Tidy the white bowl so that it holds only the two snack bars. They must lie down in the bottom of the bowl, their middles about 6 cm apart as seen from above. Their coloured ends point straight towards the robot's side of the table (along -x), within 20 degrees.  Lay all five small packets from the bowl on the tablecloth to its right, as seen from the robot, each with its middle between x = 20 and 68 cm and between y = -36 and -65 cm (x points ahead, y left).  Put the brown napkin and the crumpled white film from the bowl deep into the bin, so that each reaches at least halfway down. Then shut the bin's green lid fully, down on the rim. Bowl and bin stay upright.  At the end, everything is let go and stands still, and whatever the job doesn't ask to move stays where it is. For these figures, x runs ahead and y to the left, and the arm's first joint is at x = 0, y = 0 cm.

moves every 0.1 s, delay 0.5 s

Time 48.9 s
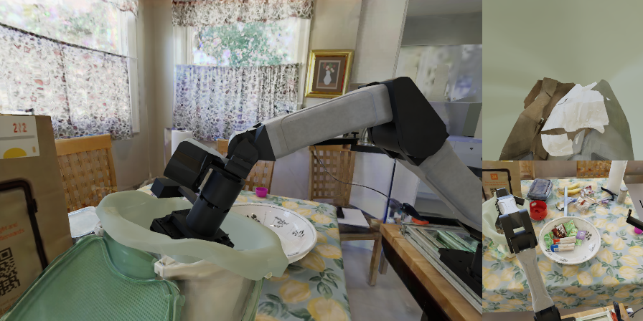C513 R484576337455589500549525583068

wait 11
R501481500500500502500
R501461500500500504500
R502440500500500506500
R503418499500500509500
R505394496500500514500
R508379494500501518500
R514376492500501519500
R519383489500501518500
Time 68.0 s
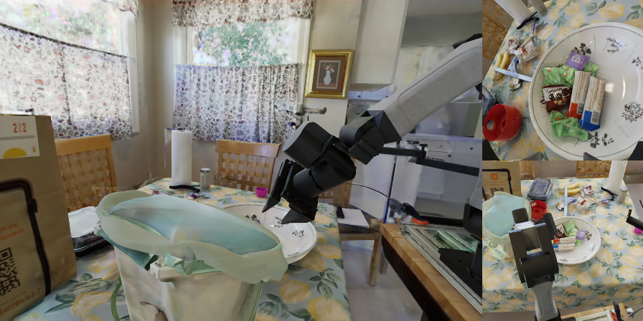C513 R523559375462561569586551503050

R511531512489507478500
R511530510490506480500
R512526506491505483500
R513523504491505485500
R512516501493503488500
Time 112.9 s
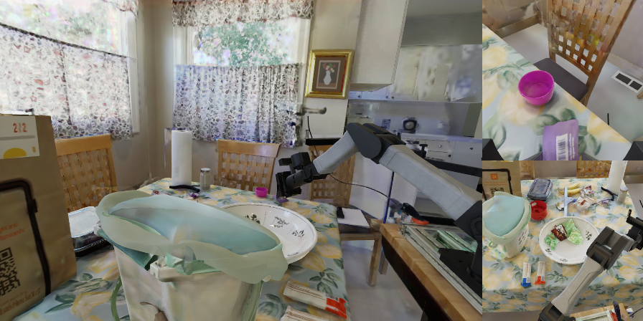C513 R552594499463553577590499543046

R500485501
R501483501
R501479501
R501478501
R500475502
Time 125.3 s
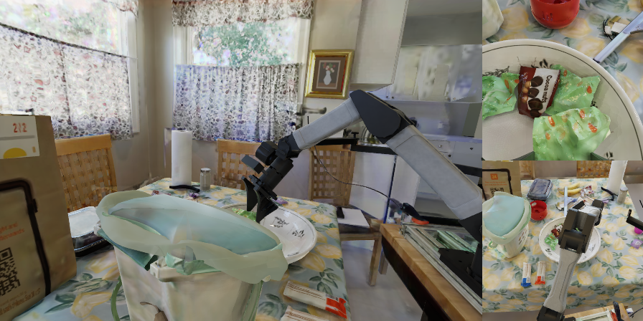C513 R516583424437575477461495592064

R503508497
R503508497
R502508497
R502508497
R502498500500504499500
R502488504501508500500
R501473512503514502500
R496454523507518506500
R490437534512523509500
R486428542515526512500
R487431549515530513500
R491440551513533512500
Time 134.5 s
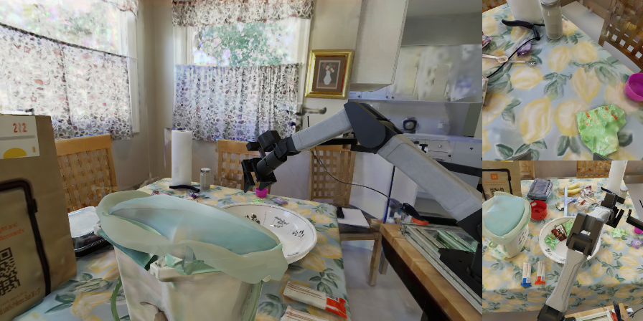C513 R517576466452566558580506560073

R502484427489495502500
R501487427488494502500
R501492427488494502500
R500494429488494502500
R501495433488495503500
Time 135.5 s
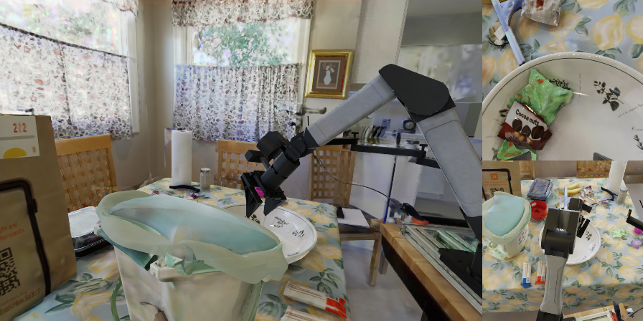C513 R518578411450581531573519566073

R493482481497499506500
R494481491498500506500
R494479497500500506500
R494479498500500506500
R495479498500499506500
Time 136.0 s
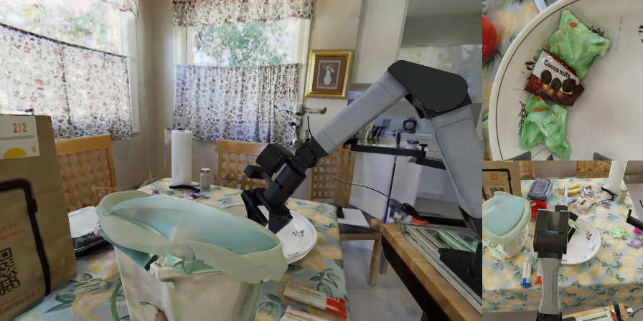C513 R519583390451586518570525567073

R495479498500499505500
R495482499500499505500
R497489499500499503500
R499497499
R501502499
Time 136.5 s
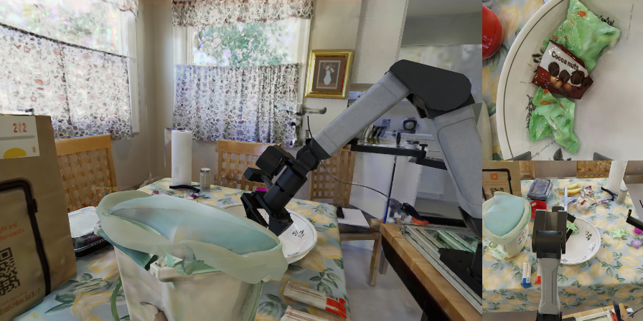C513 R519584387451585516570527566073

R502503499
R502503500
R502503500
R502503500
R502503500
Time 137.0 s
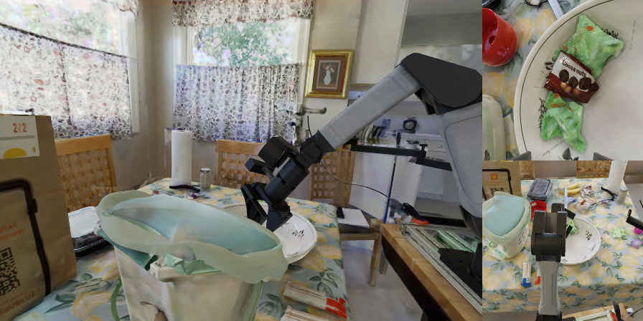C513 R517578387446583516567531567073

R502503500
R502503500
R502503500
R494510502
R486518504499499500500
R479524505
R473524506498499502500
R473514507499499504500
R474508507500499506500
R477506506501499506500
R480508506501500505500
R483508505501500504500
R485507505501500503500
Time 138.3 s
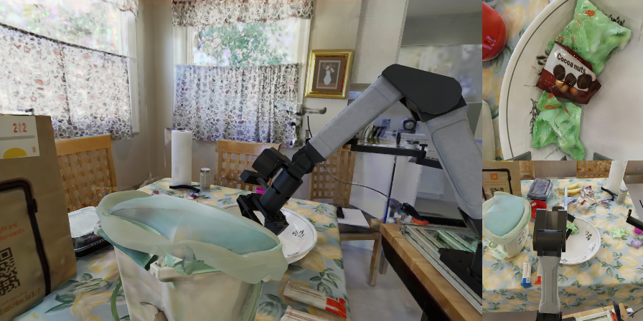C513 R516586387449585514568530567073

R485506505501500504500
R485507505501500504500
R485508504501500503500
R487508504
R487505504
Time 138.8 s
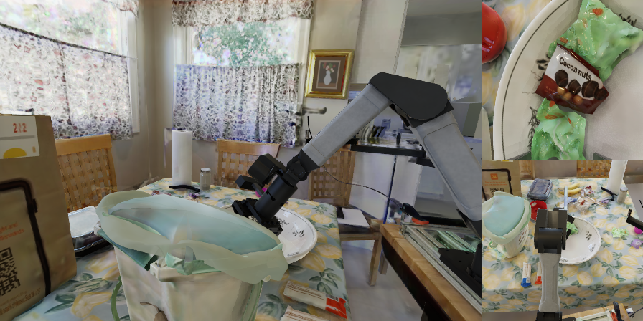C513 R512590388447584513567532567073

R489504503
R490504503
R490504503
R490504503
R492504502
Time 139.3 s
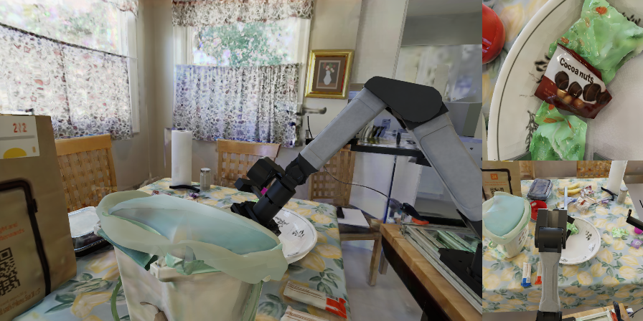C513 R511592388446583513567532567073

R496503500
R498501499
hold
hold
hold
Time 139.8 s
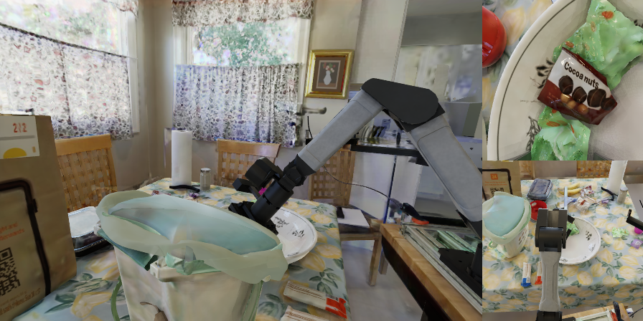C513 R509593389445582514566533567073

hold
hold
hold
hold
R501503500
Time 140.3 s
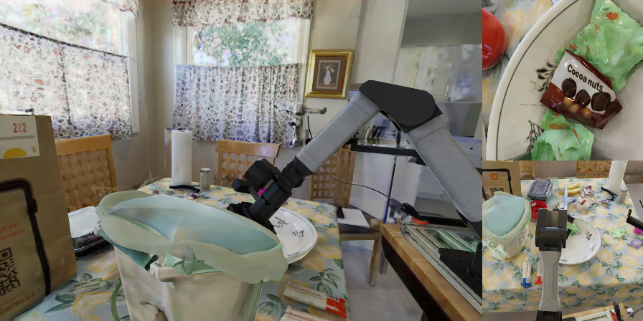C513 R508593389445582514566533567073

R501506500
R501506500500500500495
R501506500500500500495
R501505500500500500495
R501505500500500500493
R501505500500500500495
R501504500500500500495
R501499500500500500506
R502494500
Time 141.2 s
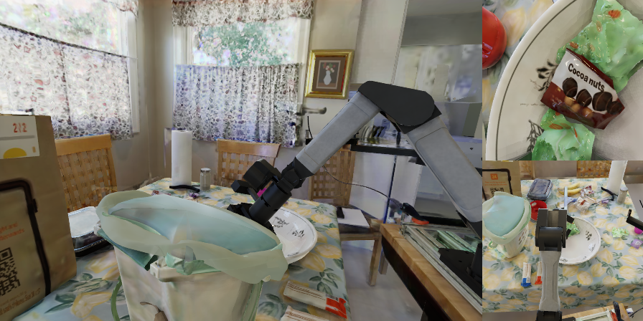C513 R508594389445582513566533567071

R502484500
R502474500
R502467500
R502460500
R500459500
R498460501
R498466501
R500472501
R500475500
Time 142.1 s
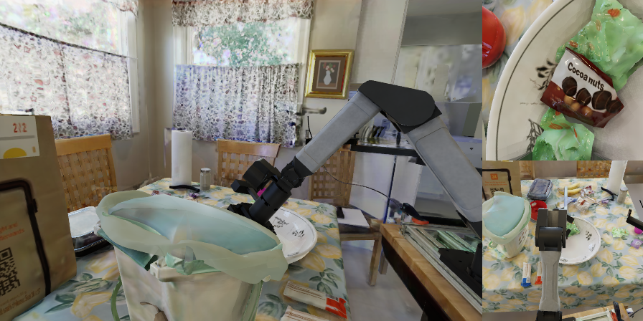C513 R509593389446583513566533567070

R499475501
R499474501
R498474501
R497476502501500503500
R496482502
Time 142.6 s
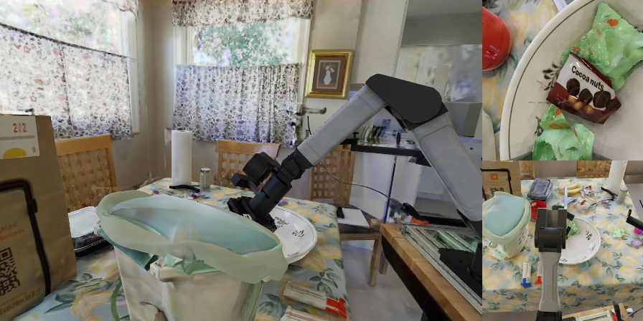C513 R509589389446583513567533567070

R499492501
R502501500
R504505499
R503505499
R502504500
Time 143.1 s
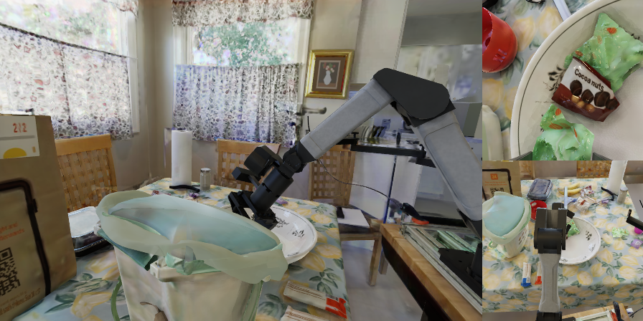C513 R508583389445582513566533567070

R502504500
R502504500
R502504500
R502504500
R502503500
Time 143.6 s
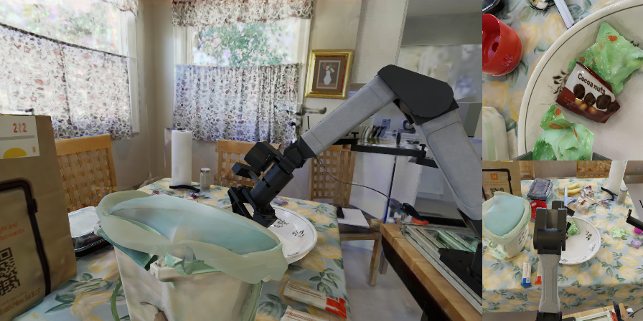C513 R508582389444582513566534567070

R502504500
R505496509503502500500
R508489518505504500500
R512480529509506501500
R515470540513508501500
R517464550517511501500
R518464554519512501500
R520468555520513499500
R522471558521514498500
R523473561521515497500
R522471564522516497500
R520469567522516498500
R517465570523516499500
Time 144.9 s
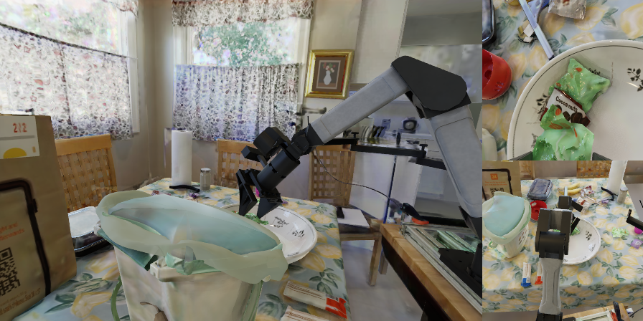C513 R512572403444578529572528563069

R513463573523516499500
R512466574522515499500
R514478572519515498500
R518495569515515495500
R523513564510514493500
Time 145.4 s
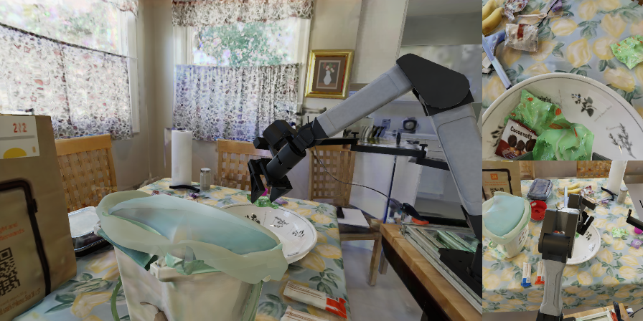C513 R521568420455574550583514554069

R525521560507513492500
R526529557504511493500
R525533555502509494500
R526544550499507496500
R527554546496505497500
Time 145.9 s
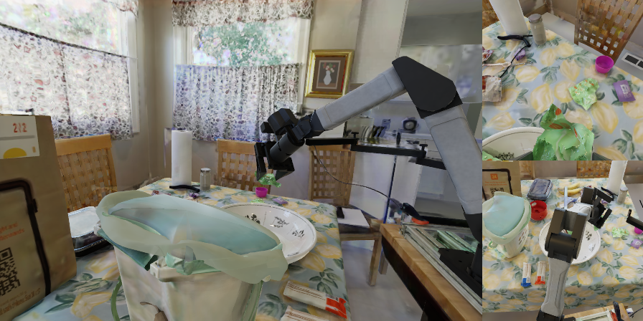C513 R527558444467562571592504539069

R527563538493501499500
R525567532492498501500
R513550521495497502500
R500532514500496502500
R489516511504496503500
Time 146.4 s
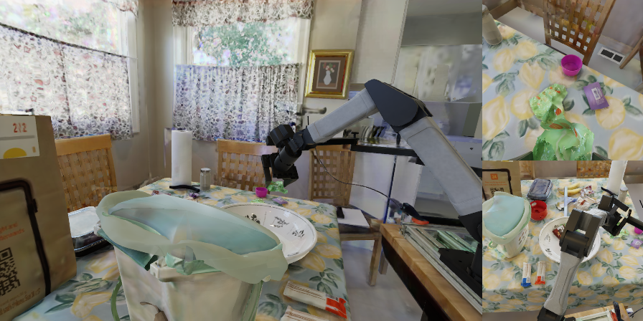C513 R540573465484565574597496523069

R483509511506495503500
R485508510505496502500
R489509507504497501500
R491507506503497500514
R491504506503497500505
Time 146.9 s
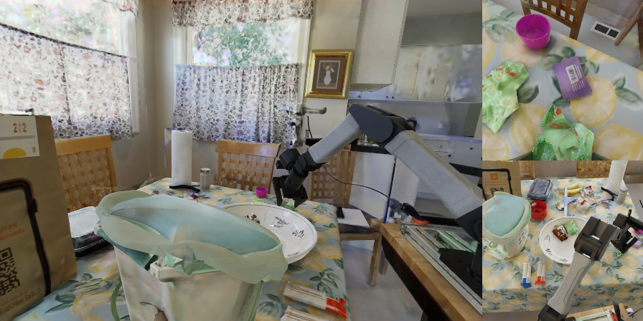C513 R553595473489574566598497519069

R492504506503497500500
R492504506503497500500
R493500504503498500500
R495497502
R497489502
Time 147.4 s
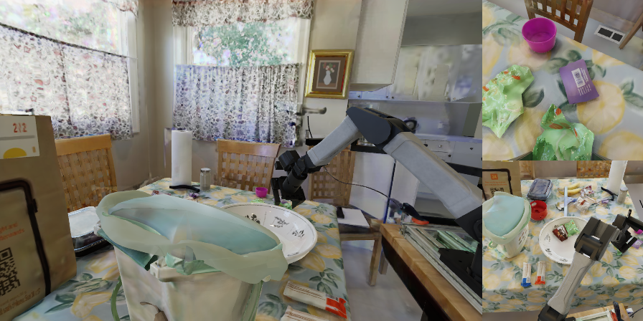C513 R551596474486573568598499521070

R499483502
R500480503
R501477502
R501477502
R501476501
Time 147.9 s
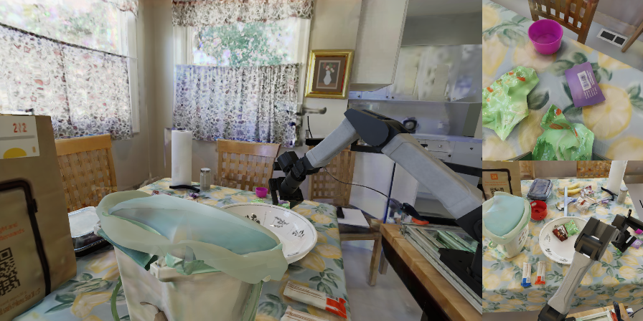C513 R549597475485571569597499523071

R502477500
R502477501
R502477501
R501477501
R501477501
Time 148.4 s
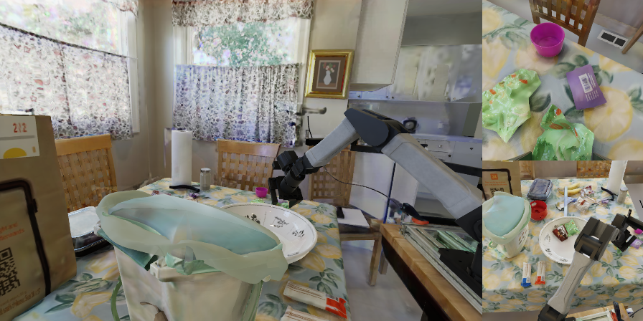C513 R548596475484571569597499523071

R501477501
R500478502
R500482503
R500490502
hold
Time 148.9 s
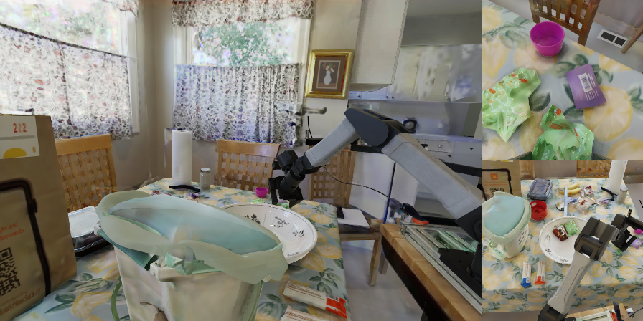C513 R549596475485571568597499523071

R503507498
R503507498
R502507498
R502506499
R502506499
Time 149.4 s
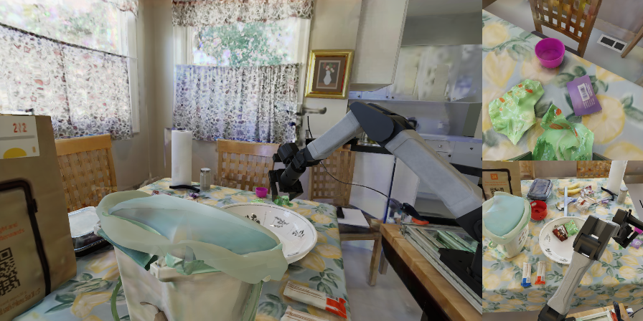C513 R548589476484570570597499523071

R502506499
R502506499
R501506499
R501505499
R501512501
R500518503
R500523503
R499527503
R499523502
R497516502
R497512501502500502500
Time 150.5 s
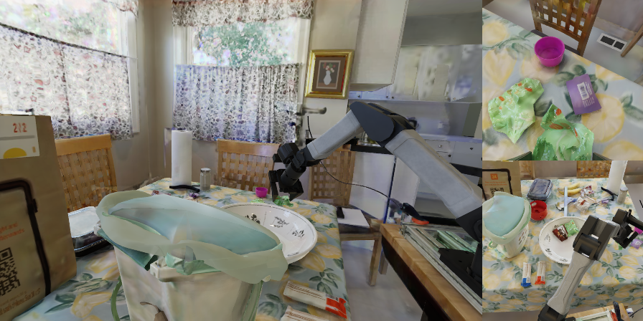C513 R548589476484570569597499523071

R499513499
R502516494
R503517490
R503514490
R501508491
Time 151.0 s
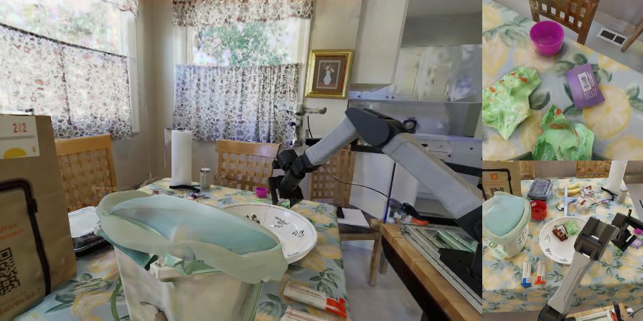C513 R549595475485572568597498523071

R501506489
R502505487
R502503487
R501503489
R501502490
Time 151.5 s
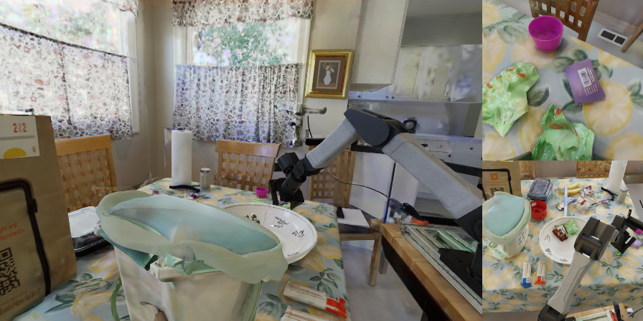C513 R549598474485571569597498523072

R501501491
R501501492
R500501492
R500500494
R500499495
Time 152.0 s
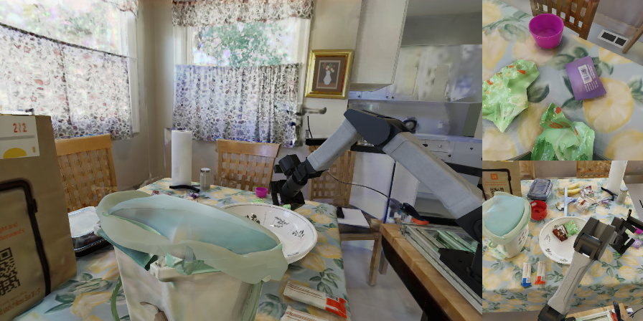C513 R550599473484570569597499524072

R500500496
R500500497
hold
hold
hold
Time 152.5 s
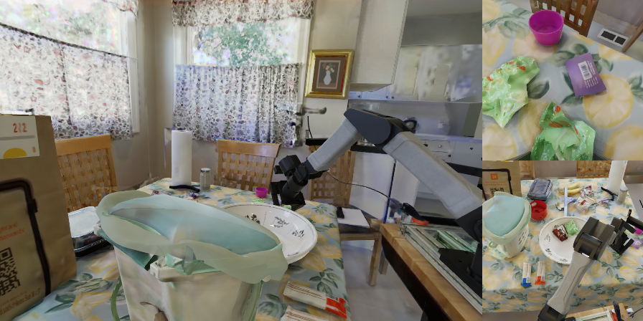C513 R550599471484571569597499523072

R500500499500500500460
R500500499500500500460
R501502500500500500460
R503503502500500500460
R502500505501500501460
R501500505
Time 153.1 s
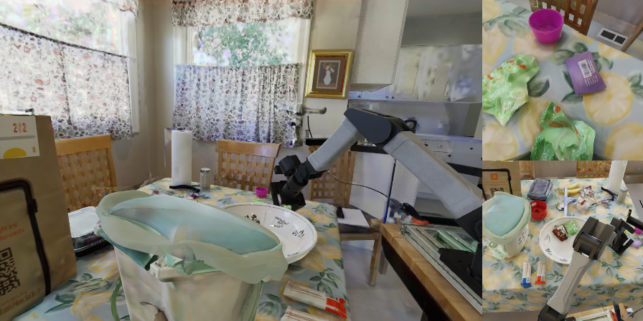C513 R550599471484571569597499523069

R500500504501500501514
R498500503501500501511
R498500503501500501511
R498500502
R498500502
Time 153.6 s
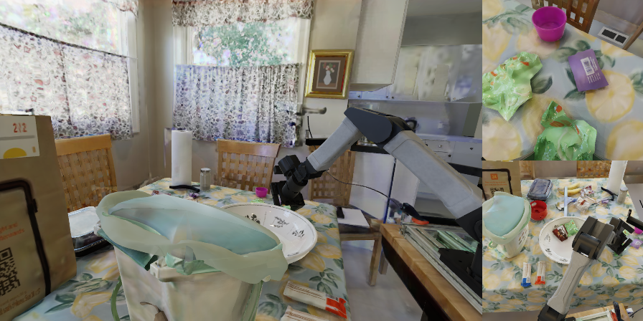C513 R549599469484571568597498524063

R498500502
R498500502
R498500503
R499500502
hold
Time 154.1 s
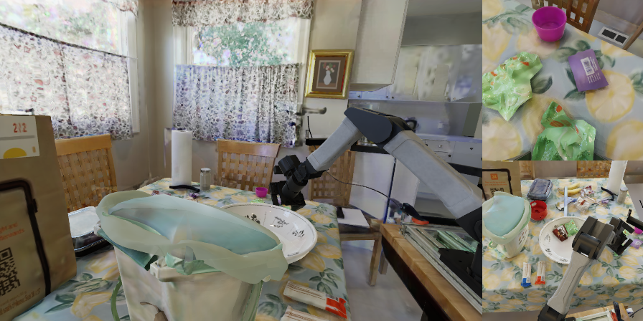C513 R549599469484571568597499524074

hold
hold
hold
hold
hold
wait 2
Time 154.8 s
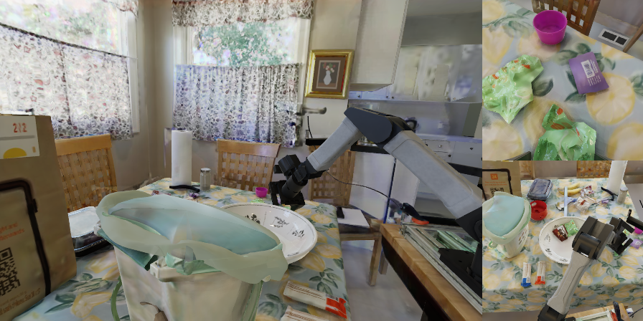C513 R549599470484570569597499524074

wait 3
R501498497
R502494495
R503487493
R503480492
R502471493
R502464492
R501465494
R500469496
R501478496
R502484494
R503485494
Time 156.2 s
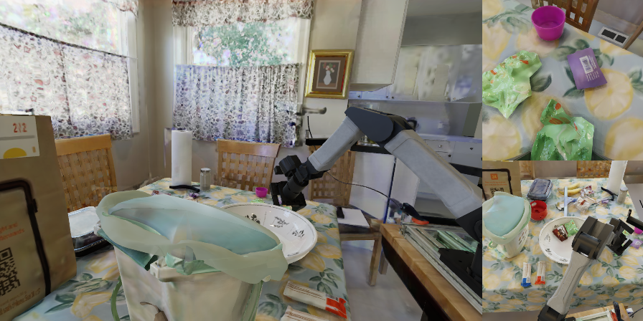C513 R550599468484571569597499524074

R502485494
R502485496
R500488499
R500494500
hold
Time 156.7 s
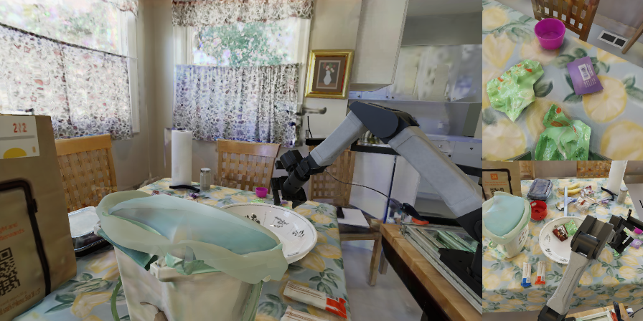C513 R550594469484570569597499524074

R502504498
R501504499
R501503500
hold
hold
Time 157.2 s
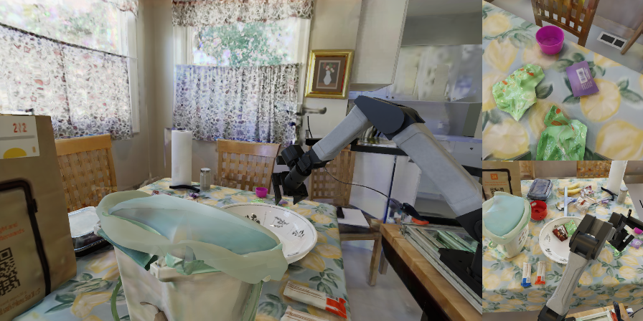C513 R550589468484570570597500523074

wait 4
R487494513502501497500
R475486525504503496500
R465475530506500495500
R463472522506497495500
R470479503502491493500
R475486492499487491500
R478493482497482489500
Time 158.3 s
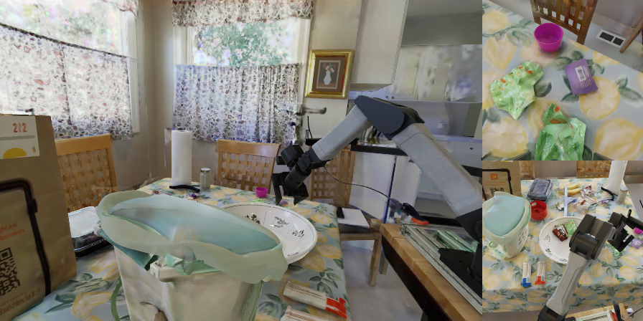C513 R551590468485571569597499523074

R476494476497478489500
R473492468497473491500
R470486463498469493500
R470482457498466495500
R471478453499464496500
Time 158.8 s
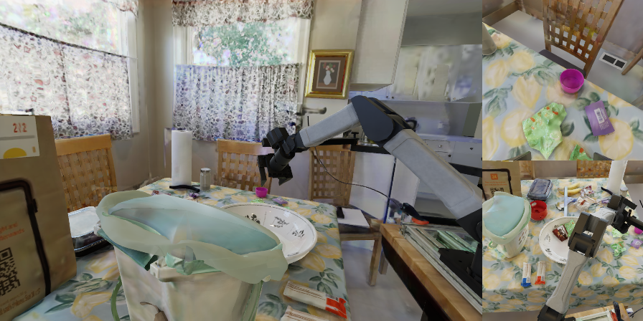C513 R536574478482563576596496526074

R471480450500463497500
R471485447500462497500
R472492444500461497500
R472497443500460498500
R474499442501460499500
